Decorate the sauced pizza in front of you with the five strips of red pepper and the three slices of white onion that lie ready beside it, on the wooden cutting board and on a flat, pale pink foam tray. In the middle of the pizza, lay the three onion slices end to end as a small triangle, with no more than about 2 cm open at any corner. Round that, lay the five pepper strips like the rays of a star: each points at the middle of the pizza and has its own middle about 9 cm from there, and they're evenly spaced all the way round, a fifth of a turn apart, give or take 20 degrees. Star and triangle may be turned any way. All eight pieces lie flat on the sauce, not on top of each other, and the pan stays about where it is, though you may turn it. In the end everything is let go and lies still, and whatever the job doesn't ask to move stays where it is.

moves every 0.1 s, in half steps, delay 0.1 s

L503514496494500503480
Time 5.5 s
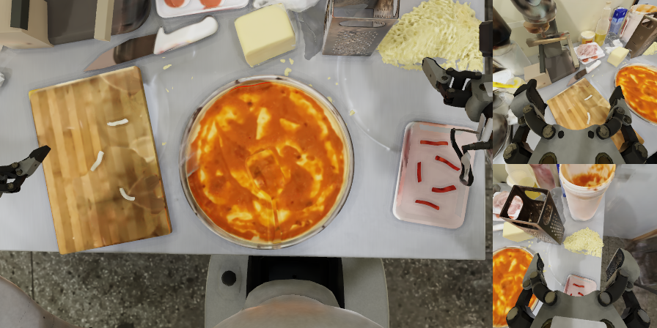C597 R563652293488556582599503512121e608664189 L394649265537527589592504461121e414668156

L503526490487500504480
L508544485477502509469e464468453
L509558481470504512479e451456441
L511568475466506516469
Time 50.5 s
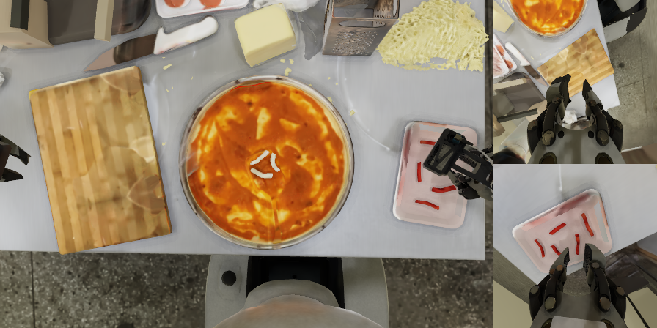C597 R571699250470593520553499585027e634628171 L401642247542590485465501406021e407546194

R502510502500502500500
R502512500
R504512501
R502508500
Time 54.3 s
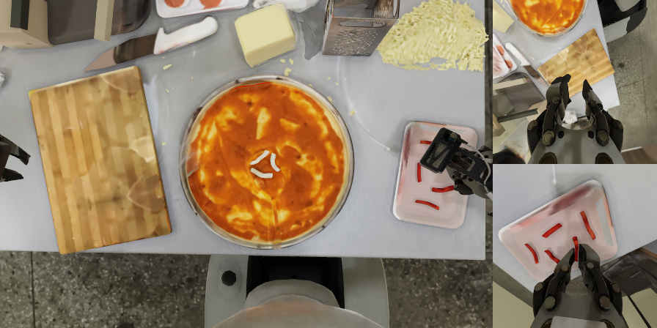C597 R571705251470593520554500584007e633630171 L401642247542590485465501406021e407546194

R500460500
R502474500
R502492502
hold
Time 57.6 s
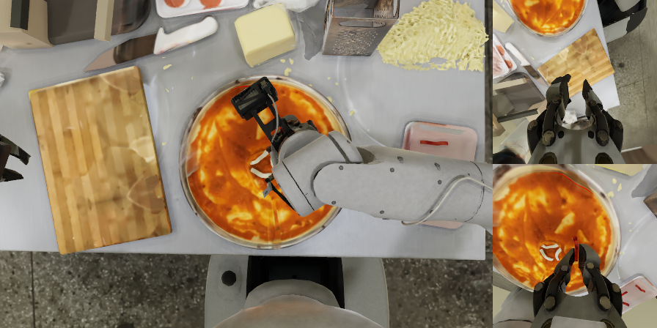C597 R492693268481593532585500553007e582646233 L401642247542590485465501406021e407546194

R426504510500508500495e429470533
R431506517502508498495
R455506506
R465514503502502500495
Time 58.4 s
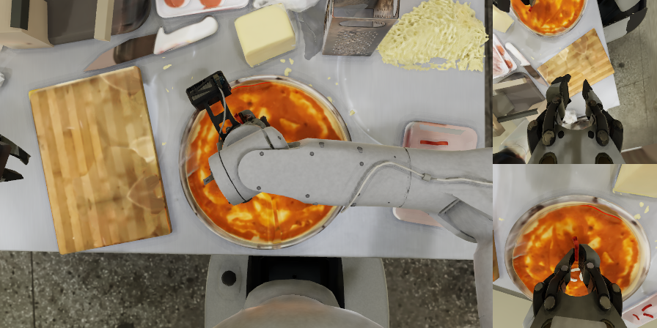C597 R475698271483593533588500547007e565643237 L401642247542590485465501406021e407546194

R492520499
R494520497
R494516497
R496508497
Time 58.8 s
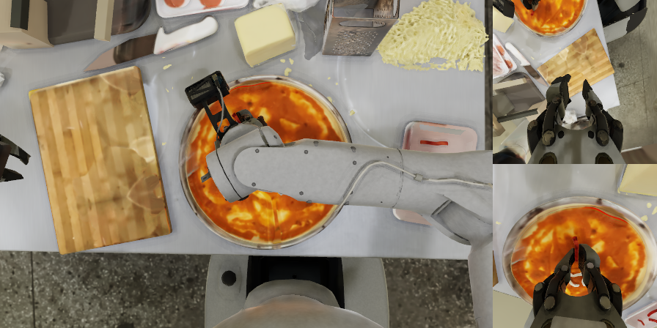C597 R474702271483593533589500546006e563645236 L401642247542590485465501406021e407546194

R498508498
R498510500e496496501
R498512500e496496501
R500508502
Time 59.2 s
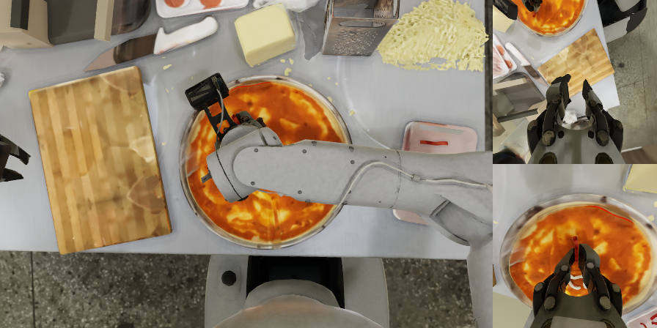C597 R474704271483593533589500546006e563645236 L401642247542590485465501406021e407546194

R500508500
R498506498500500500514
R498502498500500498510
R498500498500500498507
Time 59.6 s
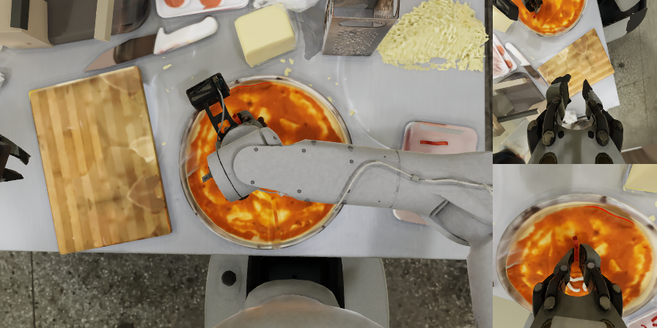C597 R474705271483593533589500546016e563645236 L401642247542590485465501406021e407546194

hold
hold
hold
R502482500500498500510
R504462501500496500510
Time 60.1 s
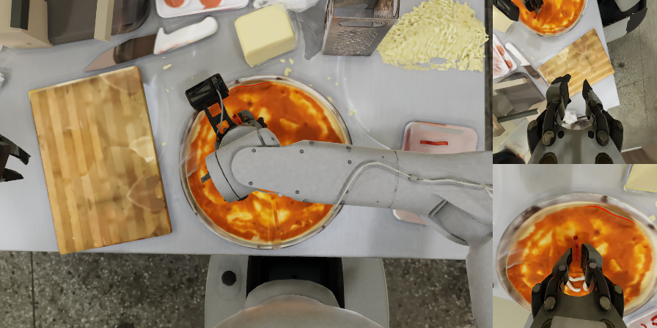C597 R474704271484593533589499546020e564644236 L401642247542590485465501406021e407546194

R520450501500492502507
R536448499500486502500
R557462499500484500500
R565474498502484500500
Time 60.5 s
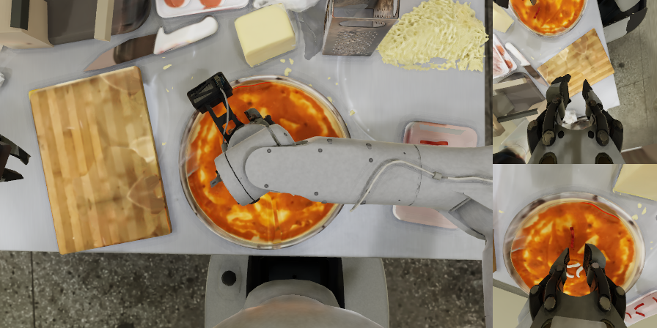C597 R478696270480593531585500553026e570640238 L401642247542590485465501406021e407546194

R571488497502484500500e581476497
R573494496500484500500e582476491
R577498500500484498500
R575500498500482500500
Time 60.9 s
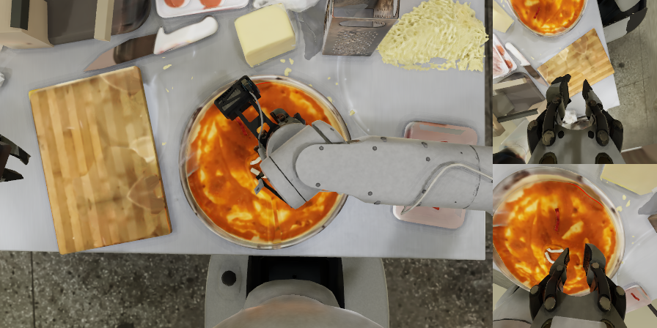C597 R493693268476593528576500565026e587636236 L401642247542590485465501406021e407546194

R573498498500482500500
R573500496500482500500
R571500495500482500500e573472467
R573500494500482500500e571470465
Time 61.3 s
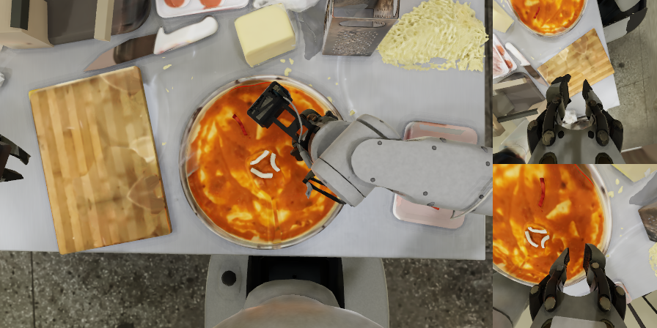C597 R506693266471593524565501576026e601633230 L401642247542590485465501406021e407546194

R575498496502482498500
R575500496500482500500
R573500496500482500500
R575500496500482500500
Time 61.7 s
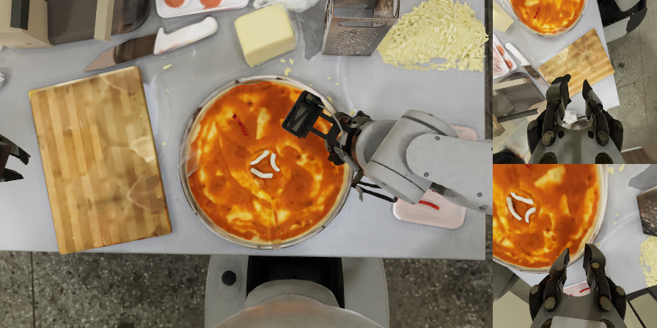C597 R520693265468593519552500585026e614629221 L401642247542590485465501406021e407546194

R571498495500482500500
R573498498500484500500
R573496496500482500500
R573498496502482500500
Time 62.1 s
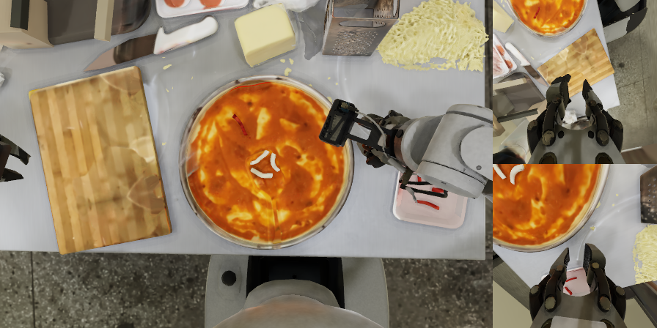C597 R533694262466593514538500593026e623625212 L401642247542590485465501406021e407546194

R571498497502484500500
R573498496500484498500
R575498498500486498500
R571498499500486500500
